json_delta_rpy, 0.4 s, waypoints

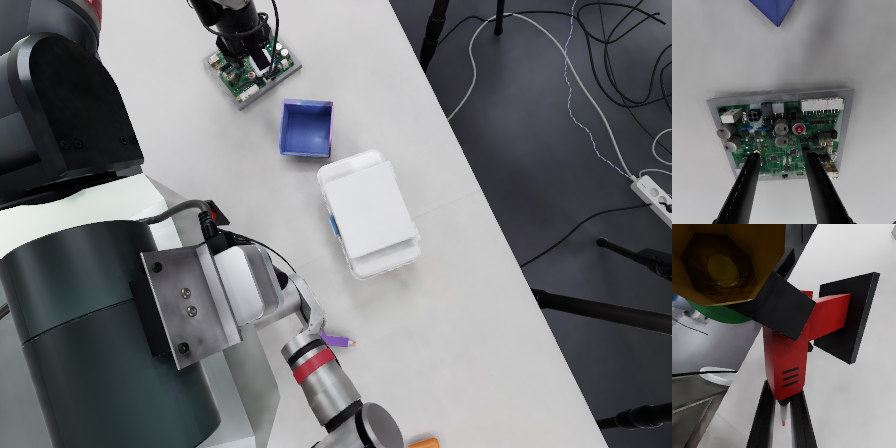R -22 137 72, -41 60 -69, 91 37 -21, 13. L 214 547 69, 1 -1 -100, -99 -17 -1, 47. Camera 182 -23 918, 6 14 -99, 91 -40 0

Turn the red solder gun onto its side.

{"right": {"position": {"x": 60.4, "y": -35.9, "z": -30.1}, "rotation": {"roll": -9.8, "pitch": -27.5, "yaw": 21.5}, "grip": 0.00}, "left": {"position": {"x": 0.0, "y": 0.0, "z": -0.1}, "grip": 0.55}}
